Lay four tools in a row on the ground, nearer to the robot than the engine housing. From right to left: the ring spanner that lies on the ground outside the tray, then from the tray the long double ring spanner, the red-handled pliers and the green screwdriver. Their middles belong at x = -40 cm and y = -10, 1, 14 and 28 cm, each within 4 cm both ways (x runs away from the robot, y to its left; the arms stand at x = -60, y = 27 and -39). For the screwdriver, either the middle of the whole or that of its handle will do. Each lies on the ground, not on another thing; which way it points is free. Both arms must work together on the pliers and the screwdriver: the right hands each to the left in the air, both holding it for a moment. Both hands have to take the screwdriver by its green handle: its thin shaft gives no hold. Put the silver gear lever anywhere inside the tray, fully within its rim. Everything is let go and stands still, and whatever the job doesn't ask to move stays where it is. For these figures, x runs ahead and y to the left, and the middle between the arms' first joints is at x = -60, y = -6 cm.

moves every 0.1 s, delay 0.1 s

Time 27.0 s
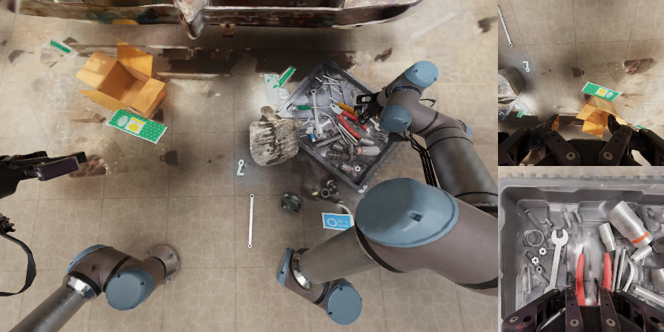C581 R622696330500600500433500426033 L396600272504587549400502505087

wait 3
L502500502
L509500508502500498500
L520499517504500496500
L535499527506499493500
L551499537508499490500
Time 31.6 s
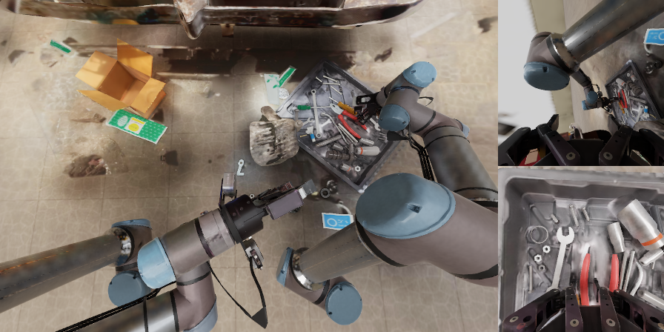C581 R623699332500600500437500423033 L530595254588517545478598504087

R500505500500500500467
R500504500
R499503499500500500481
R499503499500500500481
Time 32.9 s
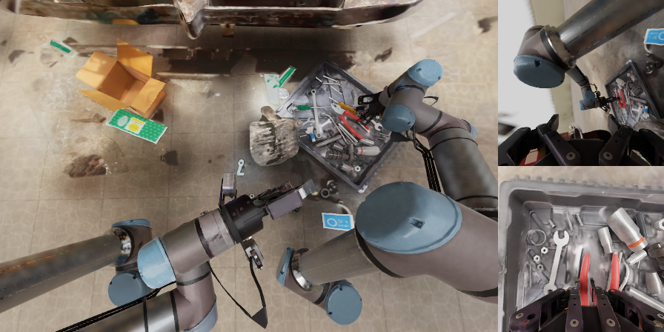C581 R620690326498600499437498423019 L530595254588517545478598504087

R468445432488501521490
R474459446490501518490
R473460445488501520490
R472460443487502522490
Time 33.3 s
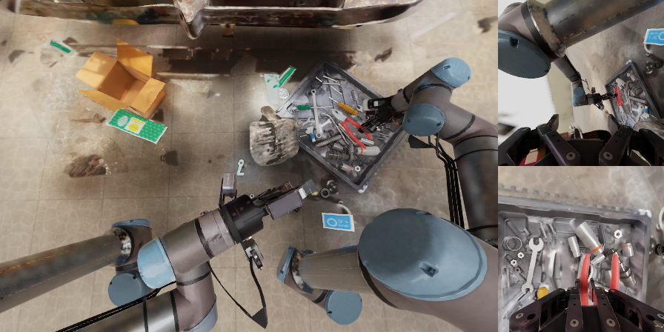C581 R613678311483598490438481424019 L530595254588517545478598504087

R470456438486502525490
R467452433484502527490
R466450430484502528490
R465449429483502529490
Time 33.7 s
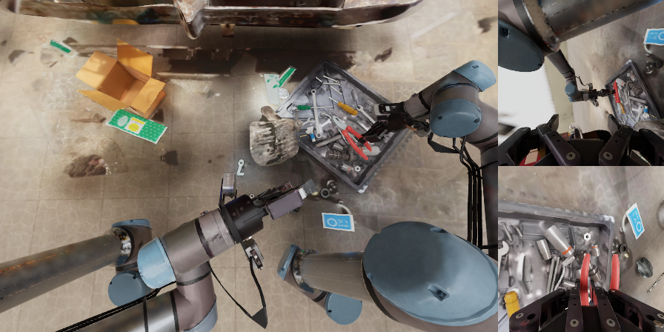C581 R606668296463590478443460428019 L530595254588517545478598504087

R473460446487502522490
R473460446487502522490
R473459444487502523490
R470456438486502525490
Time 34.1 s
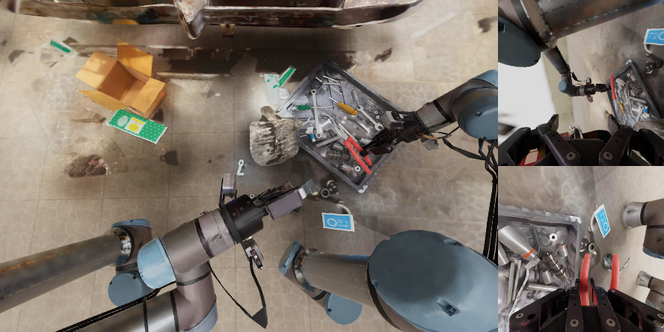C581 R598658282446578469452441435019 L530595254588517545478598504087

R468452433484502527490
R464449432483502529490
R460448432483502529490
R469459449487502523490
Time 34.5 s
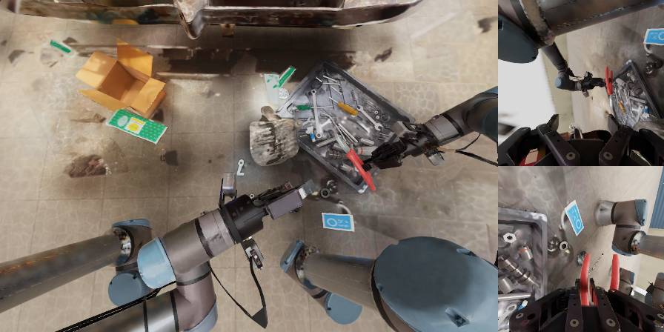C581 R590647266430559460467423445019 L530595254588517545478598504087

R465458453487502523490
R461456455486502523490
R452451457485502525490
R445447458484502527490
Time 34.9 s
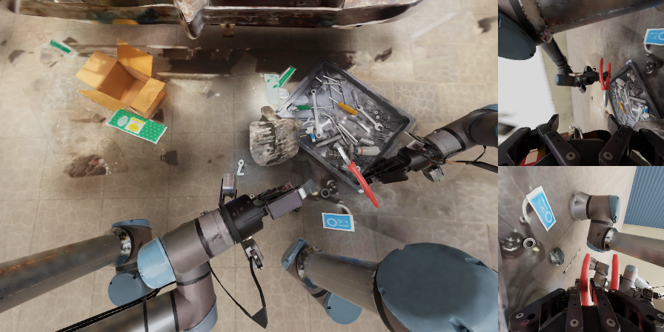C581 R582637254419539456482413455019 L530595254588517545478598504087

R438444464483502528490
R434443469483502529490
R429443477482502529490
R427444484482502530490
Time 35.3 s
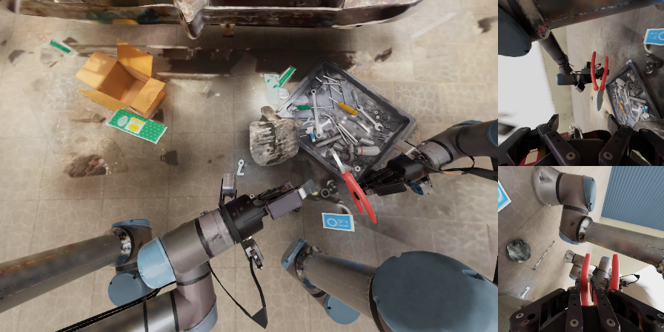C581 R567624246412513454503405468019 L530595254588517545478598504087

R443457491486501523490
R445461496489501519490
R445463500490501515490
R451468501493501511490
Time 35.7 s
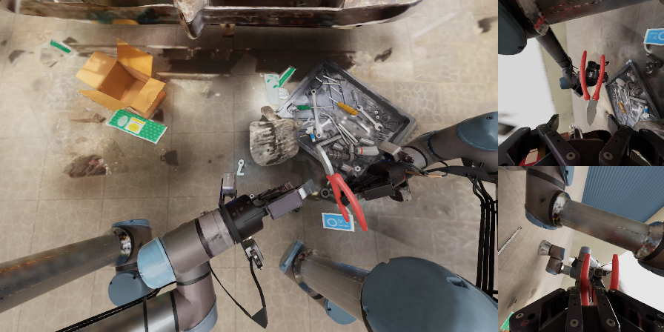C581 R552613244412490454522405478019 L530595254588517545478598504087

R456472502495501508490
R469481501497500505490
R481488501
R489493500
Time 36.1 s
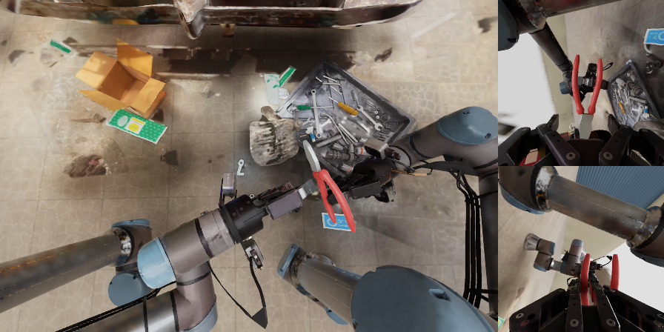C581 R542607244412483455527406482019 L530595254588517545478598504087

R495496500
R497498500
hold
hold
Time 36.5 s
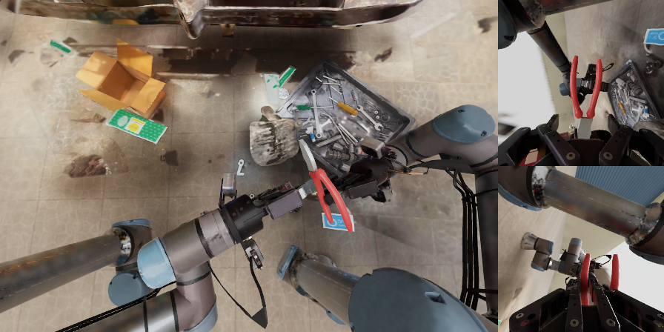C581 R541606244412482455528406482019 L530595254588517545478598504087

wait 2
R498499499 L502501501500500500486
R497499498 L503502502500500500486
R496499497 L504503502499500500486
R495499497 L505505502
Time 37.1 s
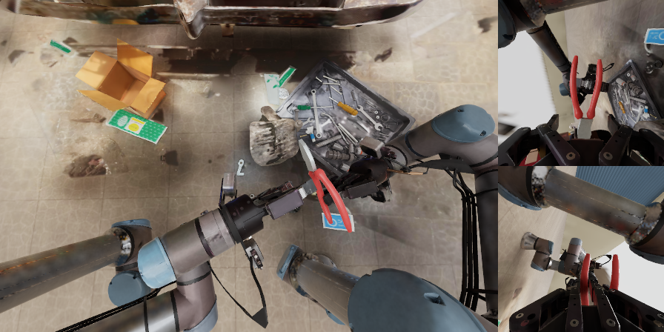C581 R541606244412482455528406482019 L530595254588517545479598504074

R495499497 L505505502
R495499497 L505505502
R496499497 L505504502
R497500498 L504503502
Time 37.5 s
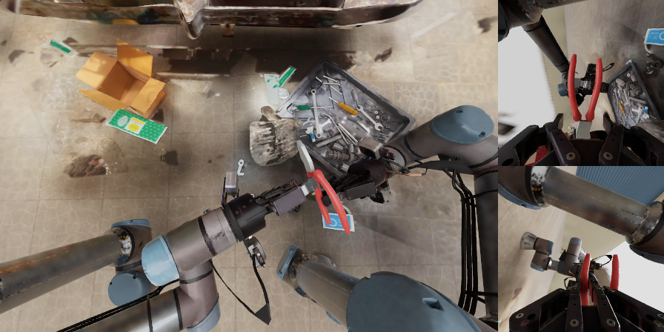C581 R539606243412482455528406482019 L531596255588518545478598504073

R497500498 L504503502
R497500498 L503502502
R496500498 L503502502
R496500498 L504502502
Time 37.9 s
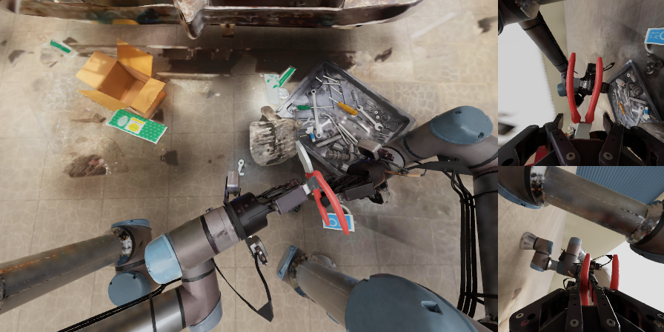C581 R539606243412482455528406482019 L532597255588518545479598503073

R496500498 L504502502
R496500497 L504502502
R496499497 L504501502
R496499497 L504501502
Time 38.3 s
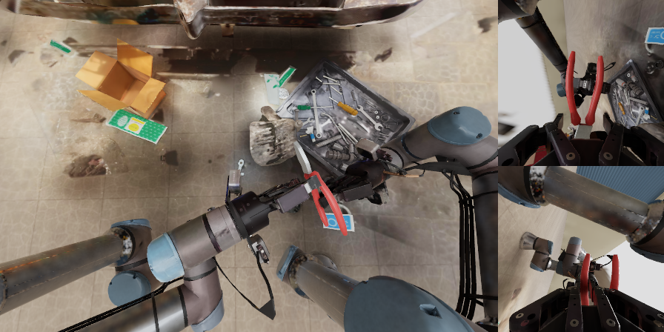C581 R538605243412482455528406482019 L533597255588518545479598503073

R496499498 L504501502
R497500498 L504501501
R498500498 L503501501500500500460
R498500499 L502501501500500500460
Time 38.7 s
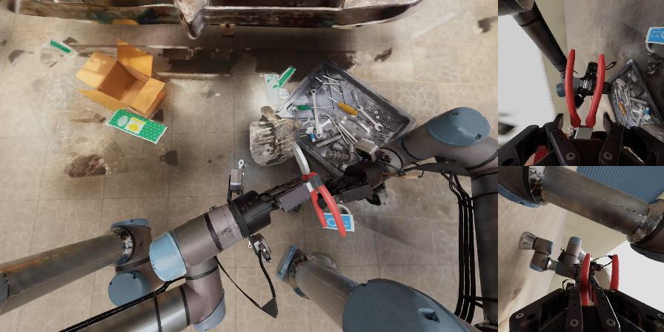C581 R537605242412482455528406482019 L534597256588518545479598503073

L502501501500500500460
hold
L501501500500500500460
L501501500500500500460
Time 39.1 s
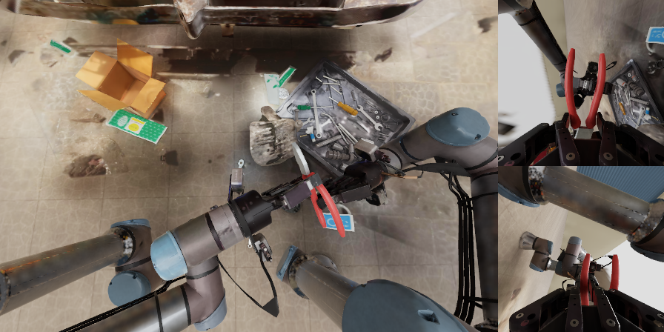C581 R537605242412482455528406482019 L534597256588518545479598503052

L501501500500500500460
L501501500500500500460
hold
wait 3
R500501499500500500520
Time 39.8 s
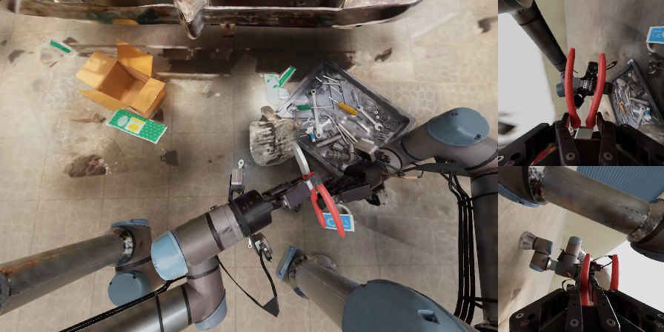C581 R537605242412482455528406482019 L534597256588517545479598503052

R500501499500500500520
R505502502500500500520 L495501497
R510503506500500500520 L490501495
R515505509500500500513 L484502492
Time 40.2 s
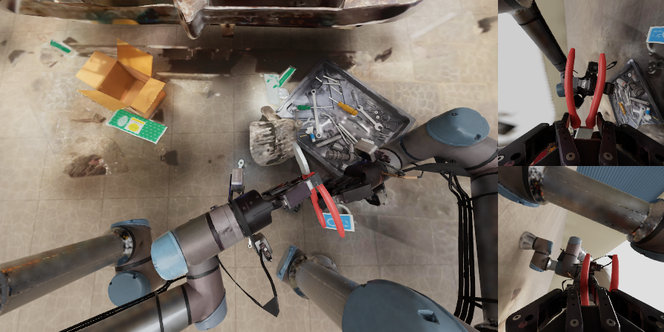C581 R537605242412482455528406482039 L534597256588517545479598503052

R518506511 L481502491
R518508513501500499500 L480505491499500501490
R517510514502499497500 L480508491499500503490
R517512515504499496500 L480511492498500504490
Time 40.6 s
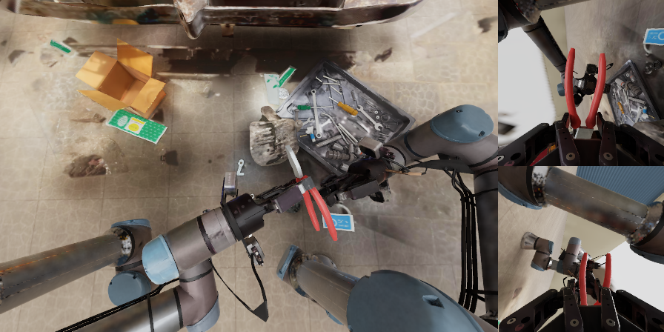C581 R541607245412483455528406482039 L529598254588518545478598503052

R516513515505498496500 L481512492498500504490
R515514516506498495495 L481514493498501505490
R514515516506497495495 L482515493498501506490
R513515516507497494495 L482517494497501507490
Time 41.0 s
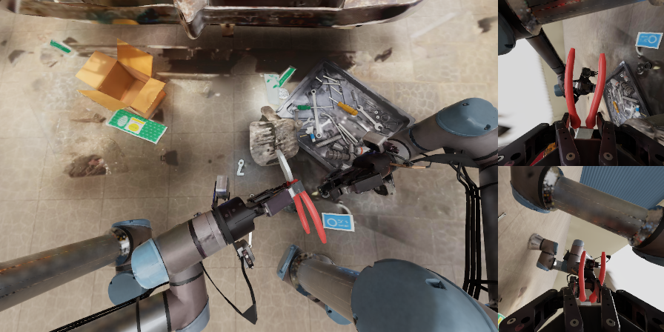C581 R544609248412488453524406478039 L525600252587522544475597502052

R511515516507497494490 L483517494497501507490
R511516516508497494500 L482518495497501507490
R510517517508497494500 L483518495497501507490
R510517517508497494500 L482519495497502507490
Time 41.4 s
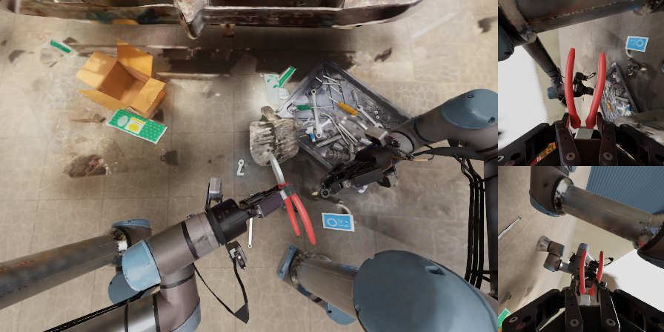C581 R547613252413496450520406473029 L521604251586528543469595500052

R509517517508497494505 L483518495497502507490
R509517517508497494505 L483519495497502507490
R509518517508497493505 L483519495498501508490
R509518517508497493505 L483519495498501508490
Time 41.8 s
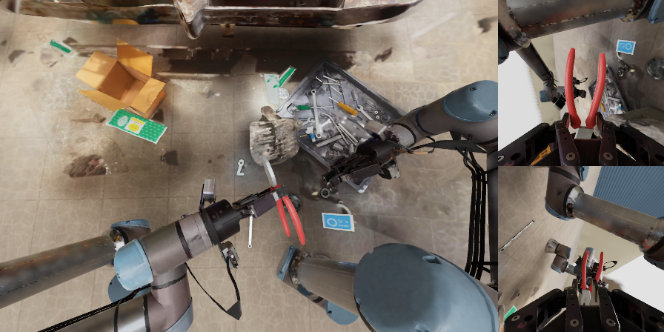C581 R549617256414504448516407467034 L517608250585534541464593498052

R509518517507497493500 L484519495498501508490
R508518517507497494500 L484519495498501507490
R508518517507497494500 L484519495497501507490
R508518517508497494500 L484520495497501507490
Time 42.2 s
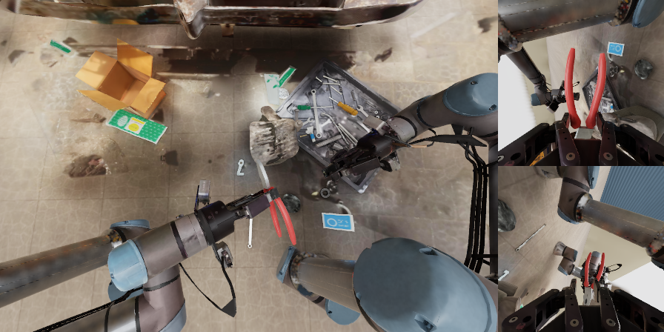C581 R551621260416512447512409461034 L513613249583540540458591497052

R508518517508497494500 L484519495497501507490
R508518517508497493500 L484520495497502507490
R508518517508497493500 L483520495497502508490
R508519517508496493500 L483520495497502508490
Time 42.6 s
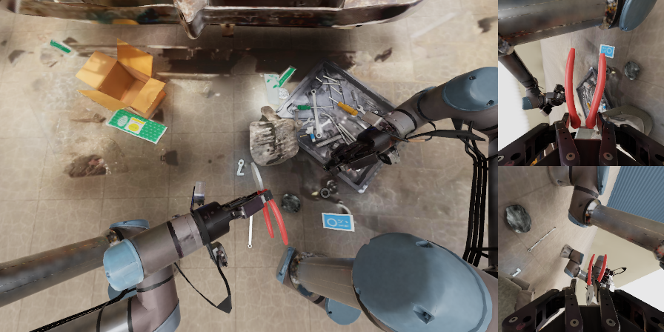C581 R553625264418520446508411455034 L509617248581545538453588496052

R508518517508496494500 L484519495498501508490
R508518517508496494500 L484519495498501507490
R508518517508497494500 L484519495498501507490
R508519517508497494500 L483520495497501507490
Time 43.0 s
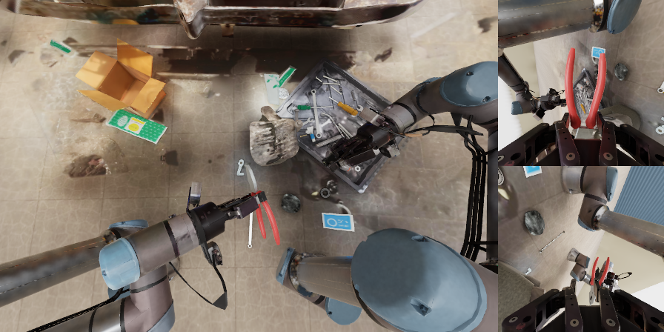C581 R555629268421528445505414450034 L505621246578551536447585495052

R508518517507497494500 L484520495497501507490
R508518517507497493500 L483520495497501508490
R508518517507497493500 L483520495497501508490
R508519517508497493500 L483520495497502508490
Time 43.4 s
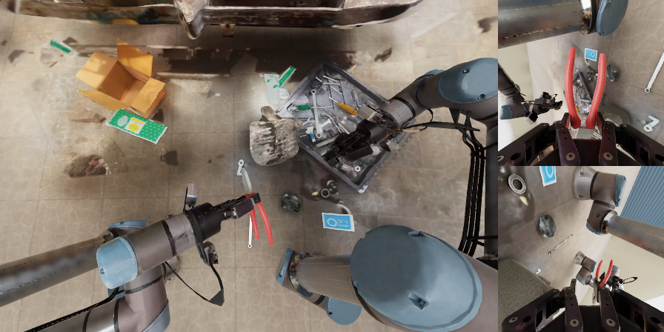C581 R556633272424535445502417444034 L501626245575556534442581493052

R508518517508497494500 L484519496497502507490
R508519517508497494500 L484519496498502507490
R508518518508497494500 L484519495498501507490
R508519518508497493500 L483520495498501507490
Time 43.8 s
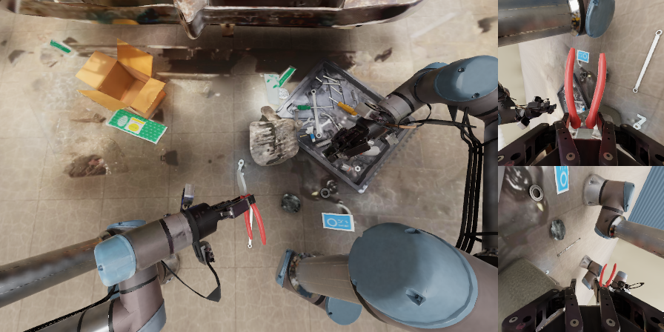C581 R558637276428543446499421439034 L497630244572561532437578492052

R508518517508497493500 L484519495497501507490
R508518517508497493500 L483520495497501508490
R508518518508497494500 L483520495497501508490
R508518518508497494500 L483520495497501508490
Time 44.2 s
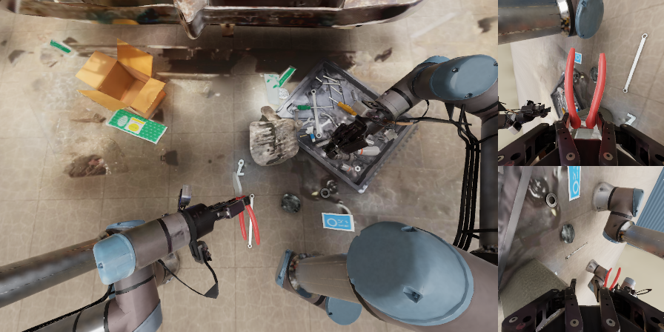C581 R560641280432550447496425433034 L494635243569566530433574491052

R507518518507497494500 L484519495497501507490
R507518518507497494500 L484519495497502507490
R507518518507497493500 L483519495497502507490
R507518518508497493500 L483520495498502508490
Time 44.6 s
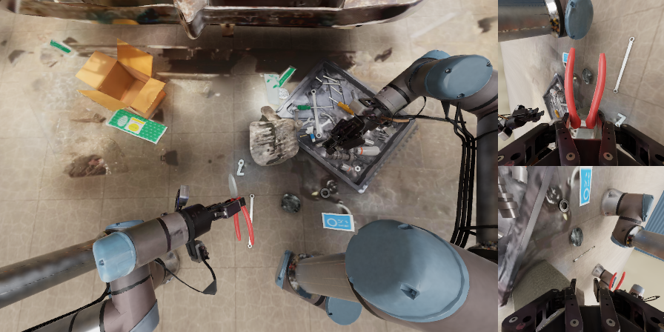C581 R561645284436557449495430429034 L490639242565571528429569490052

R507518518508497493500 L483519495498501507490
R506518518508497494500 L483520495498501508490
R506518519508497494500 L483520495497501507490
R505518519508497494500 L483520495497501508490
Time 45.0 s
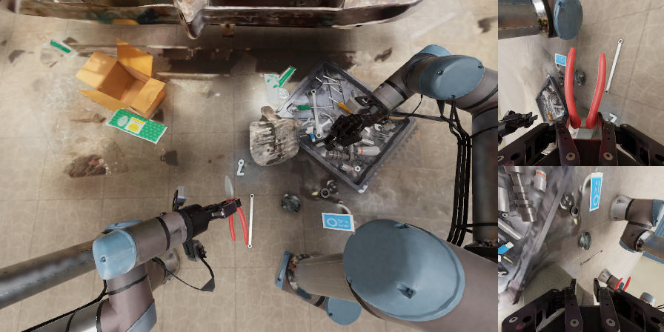C581 R563649289440564451493435424034 L486643241561575526424565490052

R505518519507497494500 L484519495497501507490
R505517519507497493500 L484519495497501507490
R504517519507497493500 L483519495497502507490
R504517520508497493500 L483520495497502508490
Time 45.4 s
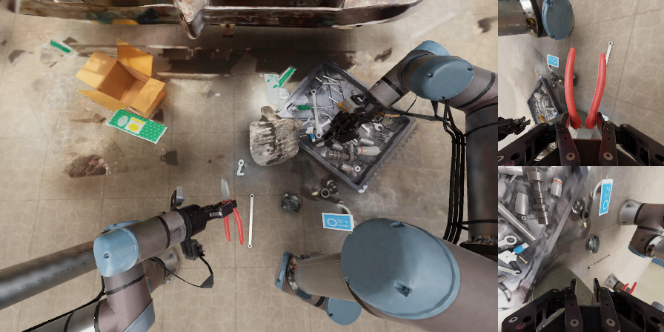C581 R564653293445570454492441420034 L482648240557579523421560489052

R504517519508497494500 L483519495498502508490
R504517520508497494500 L483519495498501508490
R503517519508497494500 L483519495498501507490
R503518520508497494500 L483520495497501507490
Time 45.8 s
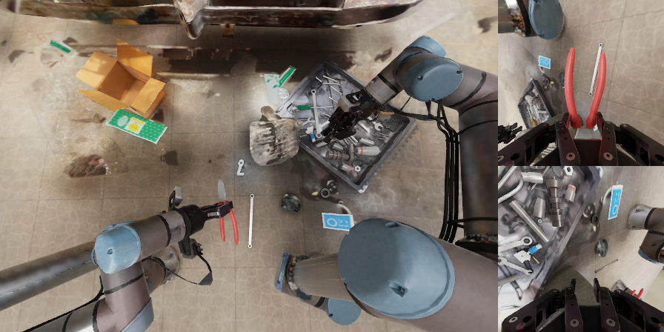C581 R565656298450576458491447416034 L478652239552583521417554490052

R503517519507497494500 L483519496497501507490
R502517519507497493500 L483519495497501507490
R502517520507497493500 L483519495497501508490
R502517520508497493500 L483520495497501508490
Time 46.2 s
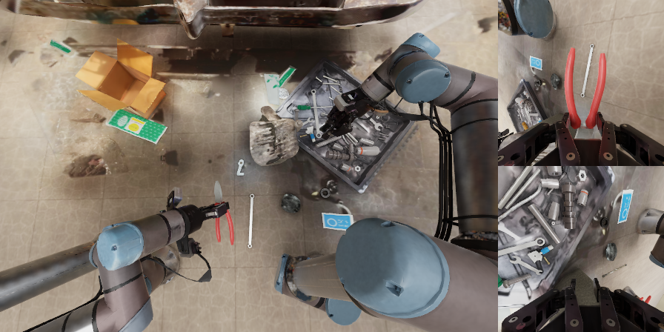C581 R565659303455581462490453412034 L474656238547586519414549489052

R501516520508497494500 L484519495497501508490
R501516520508497494500 L483519495497502507490
R501516520507497494500 L483519495497502507490
R500516521507497494500 L483520495498502507490
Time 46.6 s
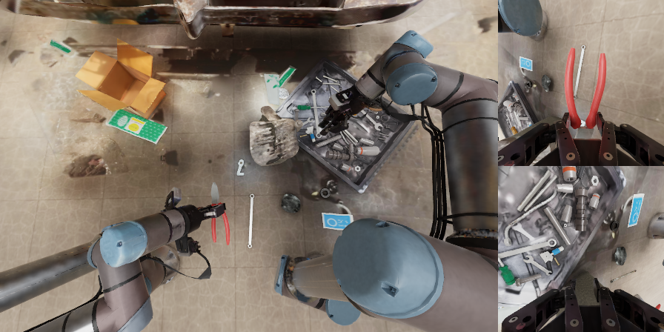C581 R566663307461586467490460409034 L470661237542589516411544489052

R500516520507497494500 L483520495498501507490
R500516520507497494500 L483520495498501508490
R500516520508497493500 L483519495497501508490
R500516521508497493500 L483519495497501508490
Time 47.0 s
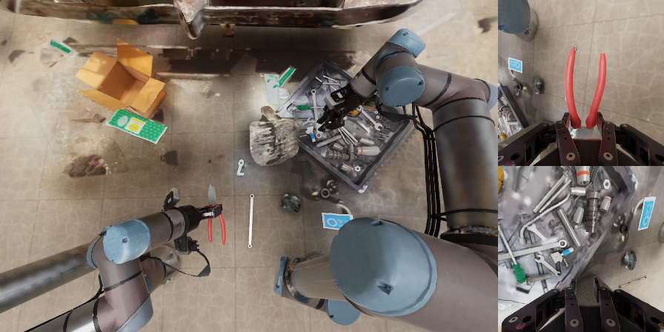C581 R566666312466589471491466406034 L466665236537592514408538489052

R500516520508497493500 L483519495497501508490
R500515521508497494500 L483520495497501507490
R499516521507497494500 L483520495497501507490
R499516521507497494500 L483520495497501507490
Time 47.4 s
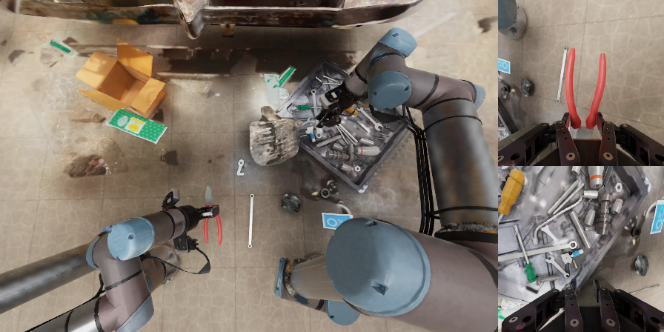C581 R566669318472593477492473404034 L463669235531594512406532489052

R499515520507497494500 L483519495497502507490
R499515520507497494500 L483519495497502508490
R500515520508497493500 L483519495497502508490
R500516521508497493500 L483520495498501508490
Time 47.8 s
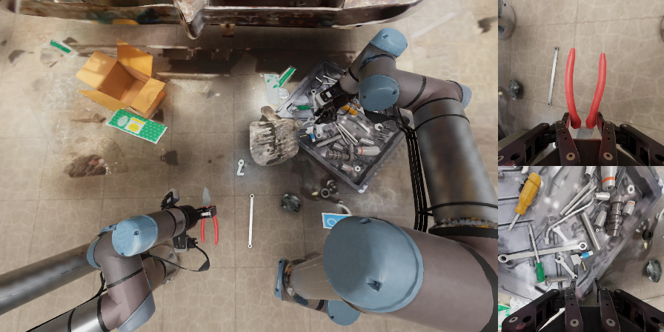C581 R565672323477596482493480402034 L459674234526596509404527490052

R500516520508497493500 L483519495498501508490
R500516520508497494500 L483519495498501508490
R499516520508497494500 L483519495497501508490
R499516521508497494500 L483520494497501508490
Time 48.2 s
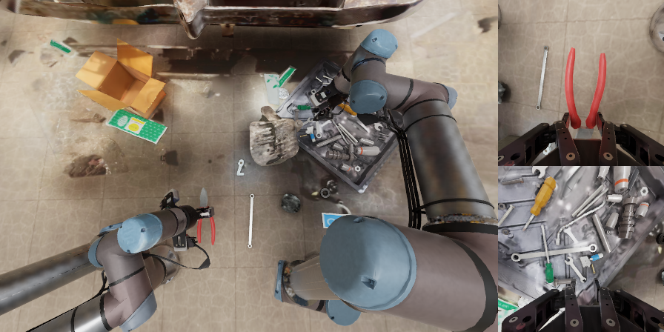C581 R565675328483598488495487401034 L455678233520598508403520490052

R499515520507497494500 L483519495497501507490
R500516520507497494500 L483520495497501507490
R500516520507497493500 L483520495497502507490
R500517520507497493500 L483520495497502508490
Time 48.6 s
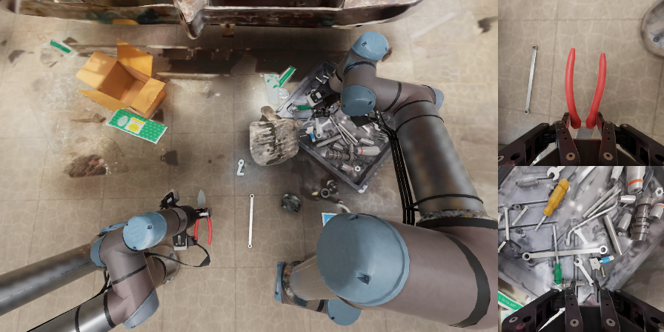C581 R565678333488599494497494400034 L451682231514599505401514491052

R500517520507498493500 L483520495497502508490
R499517519508498494500 L483520495497501508490
R499518519508498494500 L483520495498501508490
R499518519508497494500 L484520495498501508490
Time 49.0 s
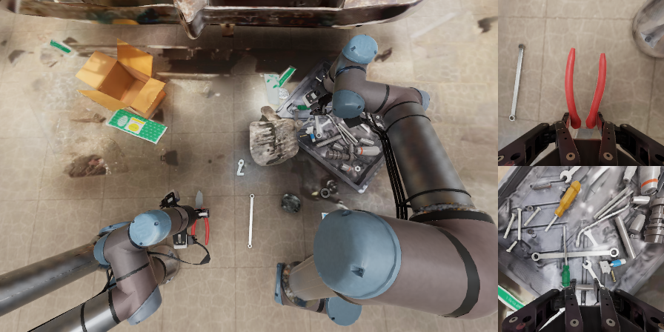C581 R565682338494600500499500400034 L447687230508600503401508492052

R500518518508497494500 L484520495498501507490
R500514513506498495500 L488515496498501506490
R500514511504498496500 L489515497498501504490
R500514510502499497500 L490514497499501503490
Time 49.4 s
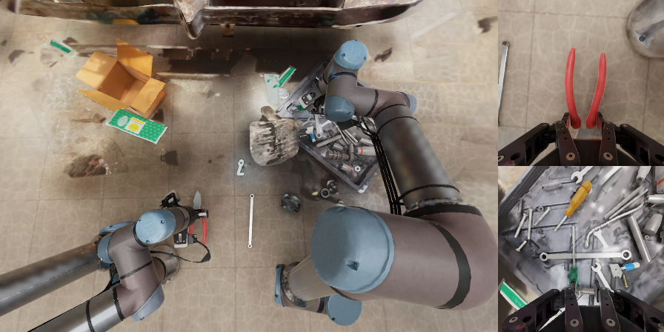C581 R565685342498600507501507400034 L444691229503600501400503493052

R500515509 L491515497
R500515509501499499500 L492514497
R500513510 L492514498499500502490
R500512509502500499500 L492513498
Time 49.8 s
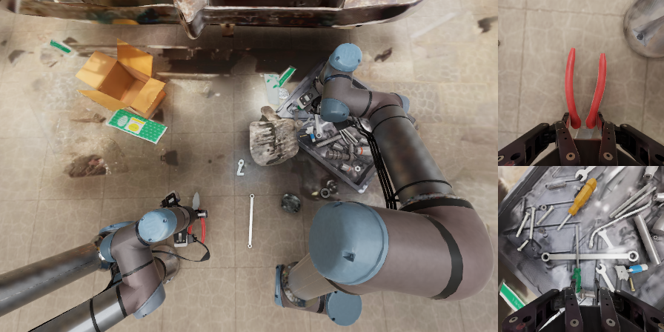C581 R564688344500600507502507400034 L442694229501600501400501493052

R500511508 L493511498
R500511506 L495510498
R500510504 L496509498
R501510503 L497509499
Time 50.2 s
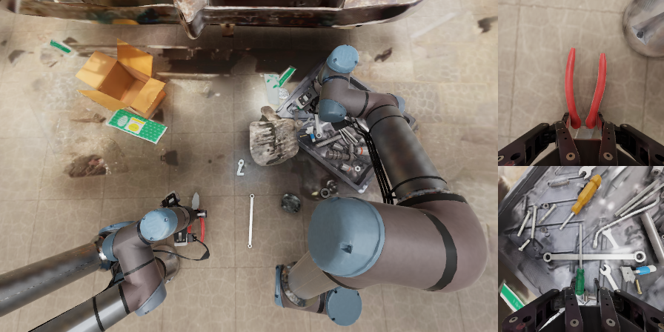C581 R564690346500600509502509400034 L441696229500600500400500493052

R501510502 L497509499
R501510501 L498508499
R501509501 L498508499
R500509500 L498507499
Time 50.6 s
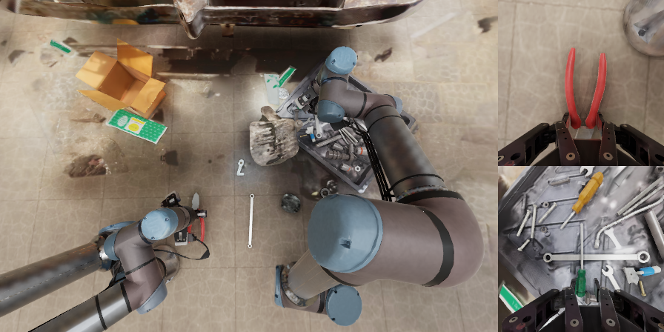C581 R564692346500600509502509400034 L440698228500600500400500493052

R500509500 L498507499
R500508500 L498506499
R500508500 L498506499
R501508500 L498505499
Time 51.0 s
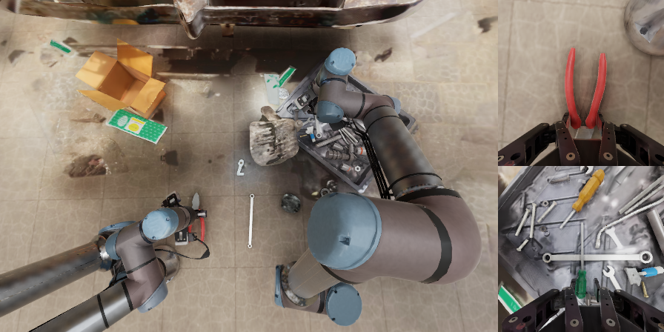C581 R564693347500600509502509400034 L440700228500600500400500493052

R501508500 L499505499
R501507500 L499505500
R501507500 L499505500
R501507499 L499505500
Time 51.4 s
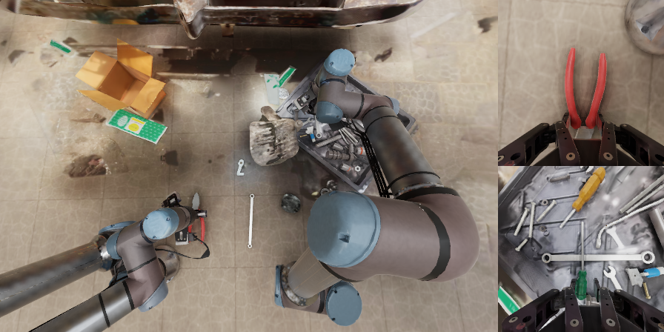C581 R564694347500600509502509400034 L440701228500600500400500493052

R501507499 L498505499
R500507499 L498505499
R500507500 L498505499
R500506500 L499504499
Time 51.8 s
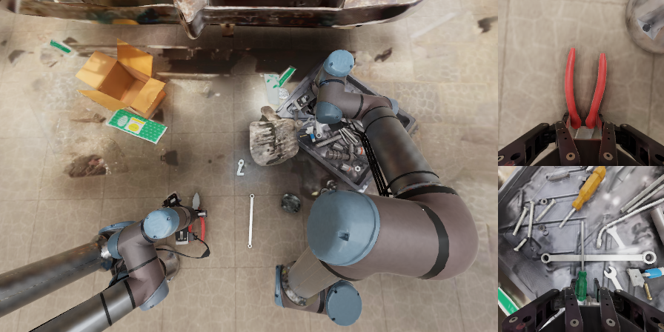C581 R564695347500600509502509400034 L440701228500600500400500493052

R500505500 L499503499
R501504499 L499502499
R501503499
R501503499
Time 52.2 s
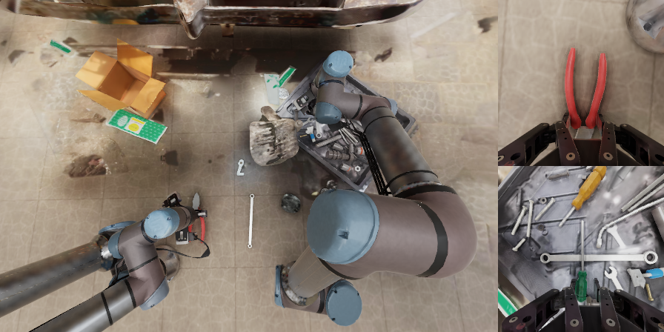C581 R564696347500600509502509400034 L439702228500600500400500493052

R501503499
R501503499
R501502499
R501502499
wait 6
R500501504 L500500501500500500518
R501502508 L500500501500500500518
R501505508 L500500501500500500518
